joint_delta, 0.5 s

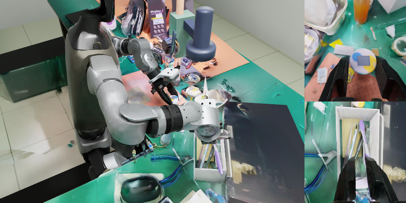R joints -1 -94 6 -10 37 20 50, 246 -261 103, 32 33 -89, 89 -42 17, 13. L joints -38 35 -41 -30 -66 67 25, 242 -20 50, 42 -55 -72, -80 -60 -1, 33. Camera -66 -723 731, 23 71 -67, 95 -32 -2

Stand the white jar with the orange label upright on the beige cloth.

R500500500500500500500499 L503518502485500493486494
